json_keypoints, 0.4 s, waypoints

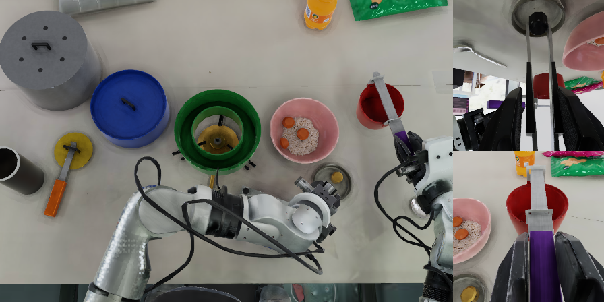R 384 -299 133, 87 33 -36, 35 -94 1, 20. L 280 -168 129, 56 -42 -71, 61 79 0, 24. Camera 93 -16 923, 29 3 -96, 10 -99 0
{"right": {"points": [279.2, -338.0, 175.8, 377.0, -279.9, 132.6, 391.1, -317.4, 132.8]}, "left": {"points": [213.4, -117.4, 214.5, 293.7, -150.9, 128.9, 266.8, -185.8, 128.7]}}

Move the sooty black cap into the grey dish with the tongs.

{"right": {"points": [279.2, -337.9, 176.0, 380.5, -289.2, 132.9, 387.6, -307.9, 133.0]}, "left": {"points": [218.4, -119.6, 189.2, 298.4, -155.6, 104.8, 272.6, -188.4, 104.6]}}
